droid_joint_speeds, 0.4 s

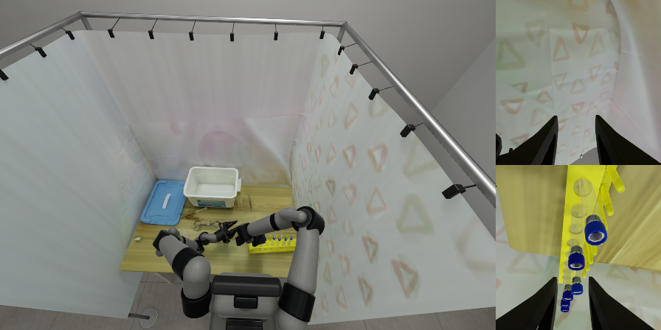R joints -104 15 -108 -116 49 67 -30, 285 -74 198, 9 -39 -91, 96 27 -2, 26. L joints -53 37 -116 -75 -120 70 -2, 374 63 154, 59 -81 3, 81 58 -5, 32. Camera -88 6 1235, 64 1 -77, 5 -100 2

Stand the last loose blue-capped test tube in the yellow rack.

[-0.22, 0.06, 0.07, -0.06, -0.03, -0.06, -0.22, 0.70, 0.00, 0.00, 0.00, 0.00, 0.00, 0.00, 0.00, 0.64]
